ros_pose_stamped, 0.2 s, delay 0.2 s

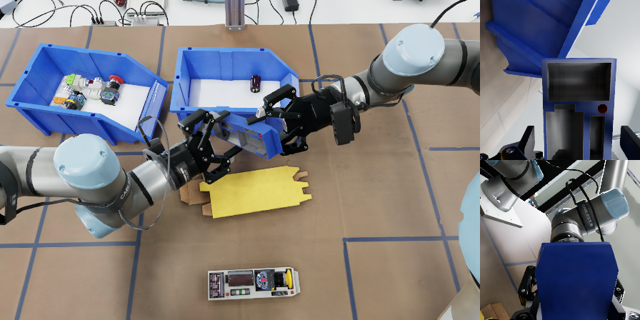R 469 -32 230, -34 93 -11, 50 28 82, 61. L 502 9 197, 63 -77 -12, 49 27 83, 83. Camera 152 2 771, 44 -1 -90, -2 -100 0
right_pose: {position: {x: 0.4690, y: -0.0319, z: 0.2297}, orientation: {x: -0.094, y: -0.739, z: -0.592, w: 0.306}}
right_gripper: {position: 0.0605}
left_pose: {position: {x: 0.5018, y: 0.0091, z: 0.1968}, orientation: {x: 0.602, y: 0.445, z: 0.033, w: 0.663}}
left_gripper: {position: 0.0832}

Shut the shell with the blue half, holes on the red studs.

right_pose: {position: {x: 0.4690, y: -0.0319, z: 0.2297}, orientation: {x: -0.093, y: -0.739, z: -0.592, w: 0.306}}
right_gripper: {position: 0.0417}
left_pose: {position: {x: 0.4931, y: 0.0202, z: 0.1986}, orientation: {x: 0.602, y: 0.444, z: 0.034, w: 0.663}}
left_gripper: {position: 0.0836}
